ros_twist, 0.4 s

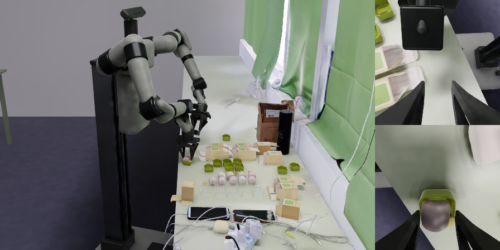R 284 21 37, 0 1 -100, 100 -7 0, 40. L 278 173 117, -4 -64 -77, -100 5 0, 30. Base. Camera 847 -1666 844, -30 89 -34, 95 32 0

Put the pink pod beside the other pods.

right_twist: {linear: {x: -0.006, y: 0.003, z: -0.006}, angular: {x: 0.02, y: 0.01, z: 0.00}}
right_gripper: {position: 0.025}
left_twist: {linear: {x: 0.000, y: 0.000, z: 0.000}, angular: {x: 0.00, y: 0.00, z: 0.00}}
left_gripper: {position: 0.031}
cmd_vel: {linear: {x: 0.000, y: 0.000}, angular: {z: 0.000}}
